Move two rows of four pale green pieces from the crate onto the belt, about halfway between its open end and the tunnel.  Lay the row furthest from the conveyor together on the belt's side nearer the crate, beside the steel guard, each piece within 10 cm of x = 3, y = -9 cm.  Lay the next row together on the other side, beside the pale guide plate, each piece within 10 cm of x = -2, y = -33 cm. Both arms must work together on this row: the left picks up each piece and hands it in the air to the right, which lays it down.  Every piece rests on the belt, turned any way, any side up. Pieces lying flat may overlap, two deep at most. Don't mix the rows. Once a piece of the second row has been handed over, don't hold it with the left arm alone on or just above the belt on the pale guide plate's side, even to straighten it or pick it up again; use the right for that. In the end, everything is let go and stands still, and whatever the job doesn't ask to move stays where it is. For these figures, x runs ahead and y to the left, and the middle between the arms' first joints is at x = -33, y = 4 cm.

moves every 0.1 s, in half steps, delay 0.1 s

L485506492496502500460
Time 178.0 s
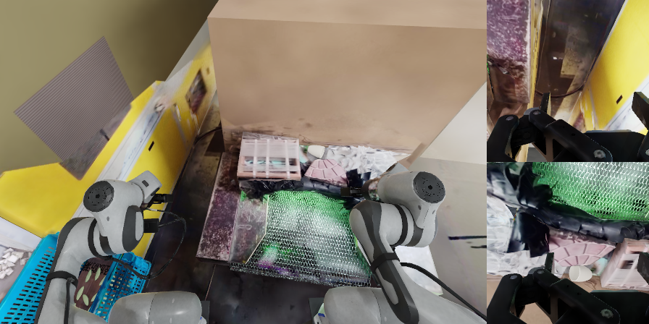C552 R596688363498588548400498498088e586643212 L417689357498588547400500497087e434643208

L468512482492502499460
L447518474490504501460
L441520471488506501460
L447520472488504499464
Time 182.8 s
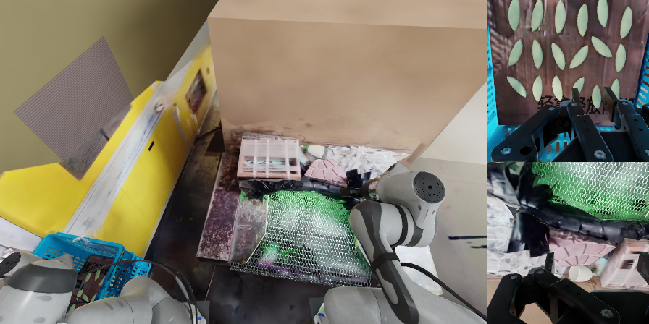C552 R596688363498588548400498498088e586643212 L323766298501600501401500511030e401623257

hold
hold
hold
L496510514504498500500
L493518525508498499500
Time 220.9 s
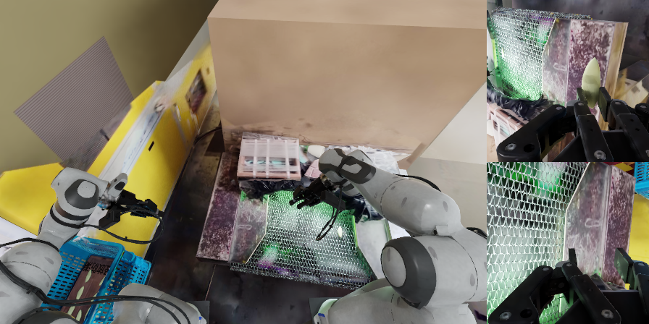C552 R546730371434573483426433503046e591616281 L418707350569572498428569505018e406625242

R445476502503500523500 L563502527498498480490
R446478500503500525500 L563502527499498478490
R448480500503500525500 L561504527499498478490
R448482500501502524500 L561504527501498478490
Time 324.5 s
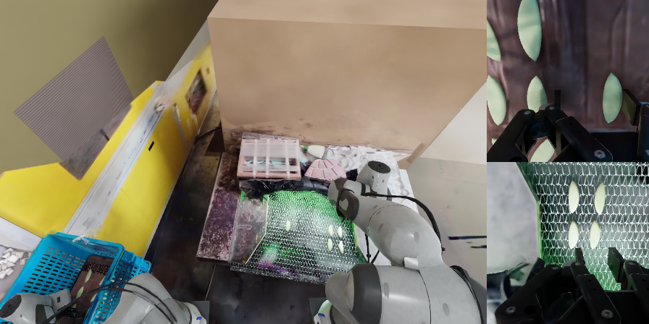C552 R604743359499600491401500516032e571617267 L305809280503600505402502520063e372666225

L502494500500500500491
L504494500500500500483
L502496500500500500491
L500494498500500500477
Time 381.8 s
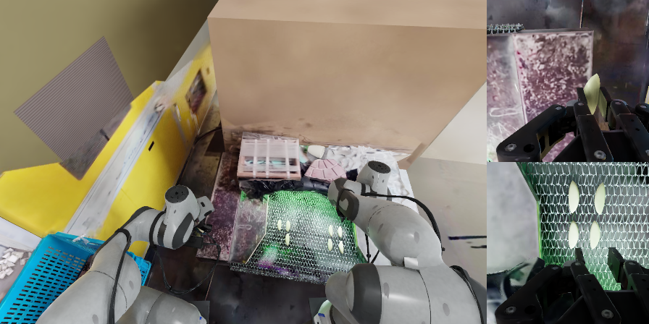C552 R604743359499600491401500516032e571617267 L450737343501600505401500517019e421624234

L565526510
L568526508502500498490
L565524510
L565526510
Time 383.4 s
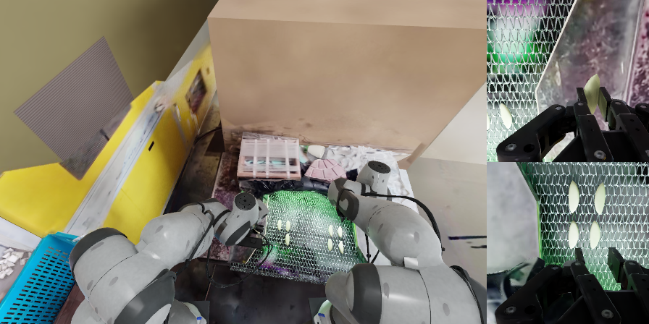C552 R604743359499600491401500516032e571617267 L500755351501600509401500517019e442616275

L526514503
L518510502
L514506502
L514508502
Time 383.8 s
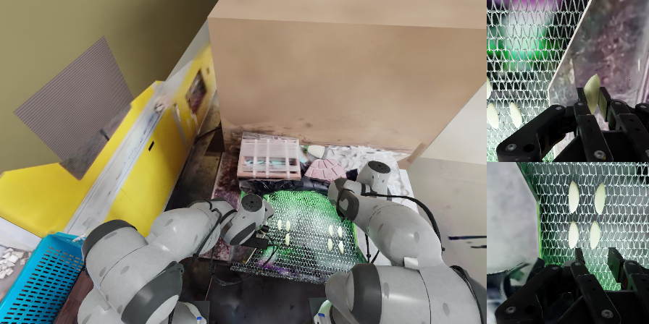C552 R604743359499600491401500516032e571617267 L505757352502599511401500517019e444617279

L512508499
L514508500
L512506499
L508506499
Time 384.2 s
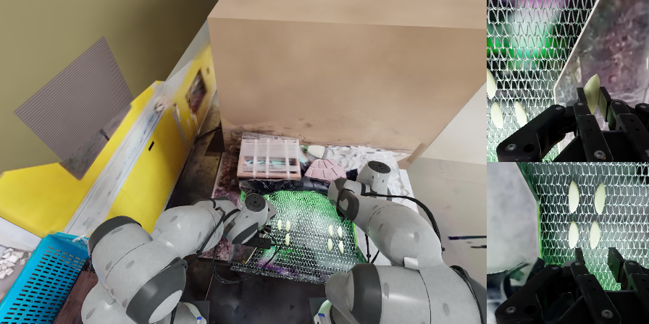C552 R604743359499600491401500516032e571617267 L507758352501599510401500517019e446617281

L502504500
hold
hold
L514510500
L530516499
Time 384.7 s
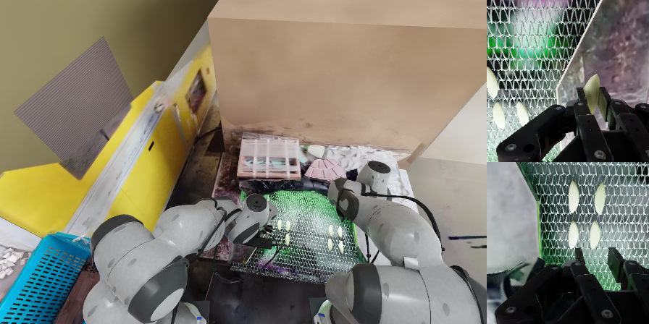C552 R604743359499600491401500516032e571617267 L508759352501599510401500517019e447618283

L552526500
L562530501
L550524502
L548524502
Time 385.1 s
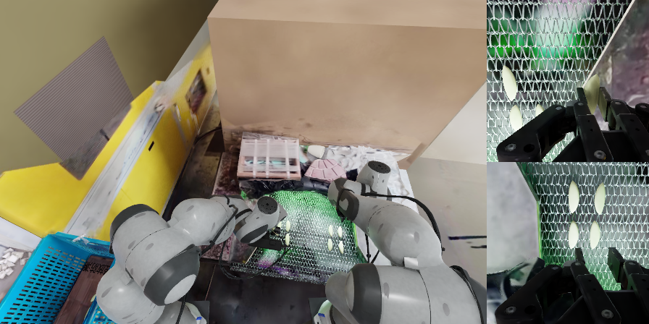C552 R604743359499600491401500516032e571617267 L519764352501599510401500517019e452621290

L552524502
L554526500
L546536501
L538540504
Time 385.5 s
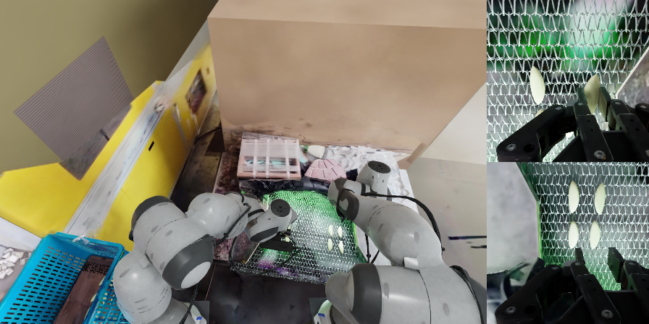C552 R604743359499600491401500516032e571617267 L529769352502599510401500517019e459625298

L528542503
L516536502
L500522502
L500516500
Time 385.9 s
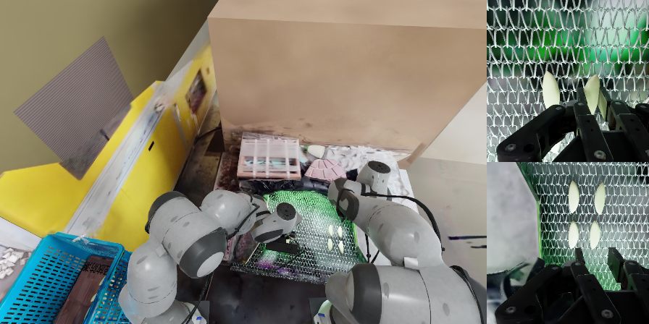C552 R604743359499600491401500516032e571617267 L534776353501599510401500517019e464630303

L500512498
L500508500
L500502502500500500514
L500502500500500500512
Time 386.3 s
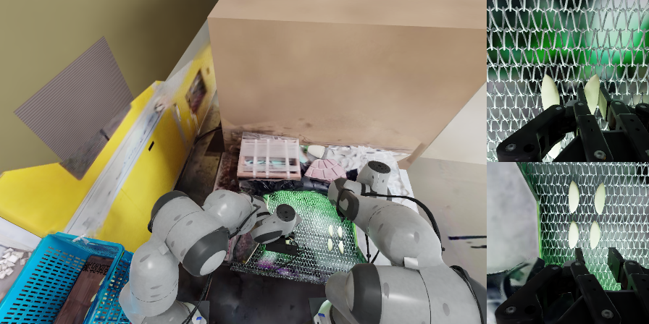C552 R604743359499600491401500516032e571617267 L534778353501599510401500517019e465631304

L500502500500500500512
L498502500500500500506
hold
hold
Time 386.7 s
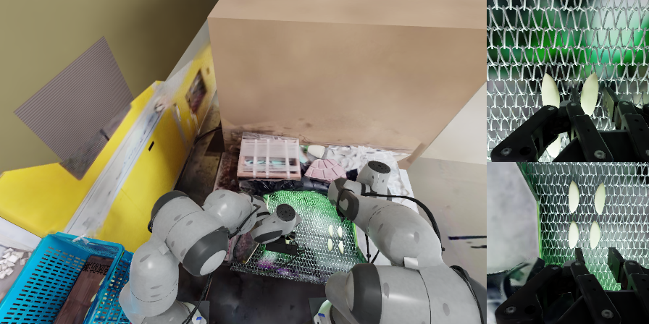C552 R604743359499600491401500516032e571617267 L534778353501599510401500516031e465631304

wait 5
L500484500
L500466500
L493436505
L487420511496500502500
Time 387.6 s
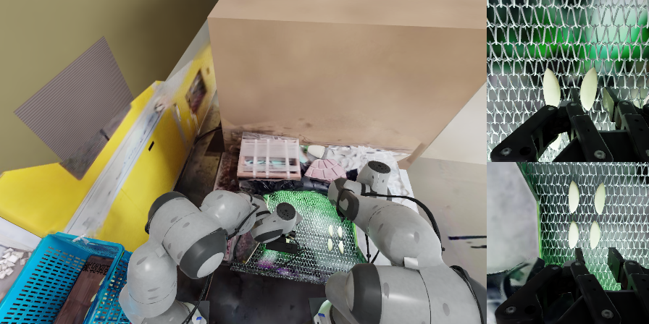C552 R604743359499600491401500516032e571617267 L534774354502599511401500517031e463629302

L475418525492500501500
L472424535490502501500
L471426539490502501500
L474426537490500503500
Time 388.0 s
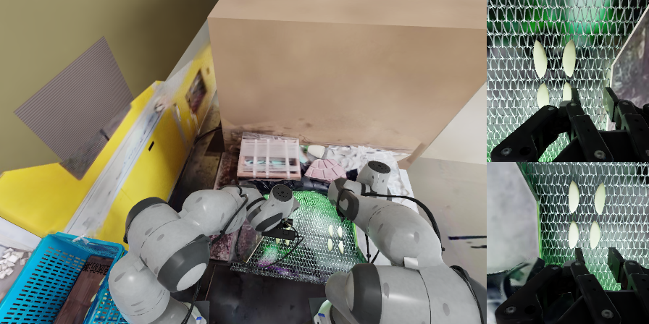C552 R604743359499600491401500516032e571617267 L529757360501600507401500517031e455623295

L474424535490500503500
L472426537490500501500
L482458520494500501500
L496488502
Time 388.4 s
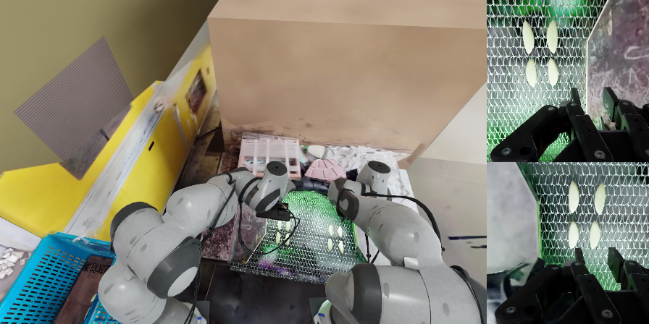C552 R604743359499600491401500516032e571617267 L523742368500600501401500516031e451621292

L507506491
hold
hold
hold
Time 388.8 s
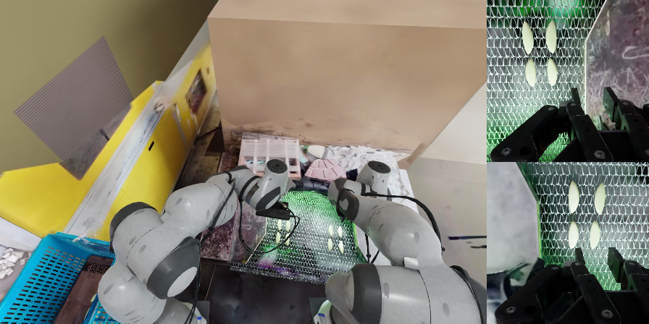C552 R604743359499600491401500516032e571617267 L524742368500600500401500517031e451621291

hold
hold
hold
hold
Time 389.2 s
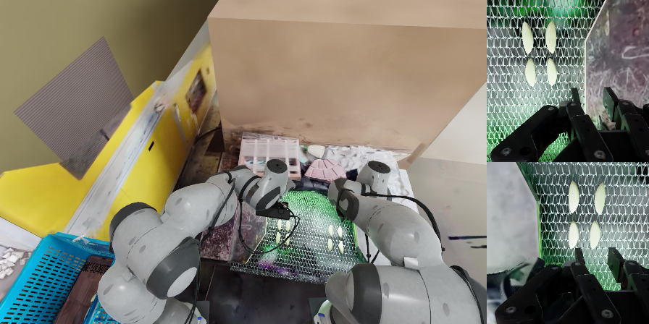C552 R604743359499600491401500516032e571617267 L524742368500600500401499517031e451621291

hold
hold
hold
hold
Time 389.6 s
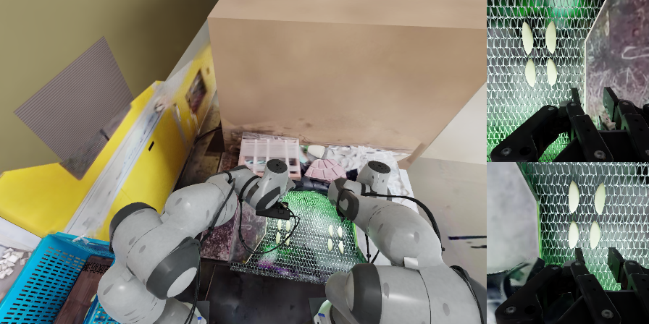C552 R604743359499600491401500516032e571617267 L524742368499600500401499517031e451621291

hold
hold
hold
hold
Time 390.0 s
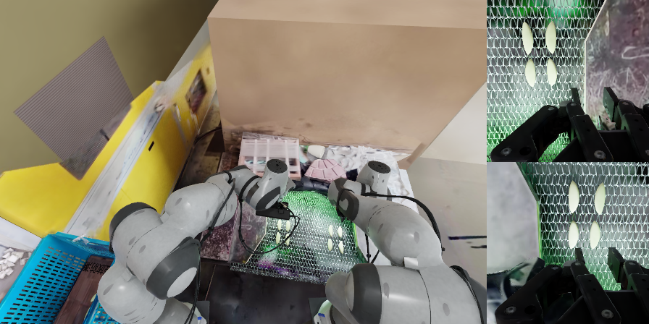C552 R604743359499600491401500516032e571617267 L524742368499600500401499517031e451621291

done
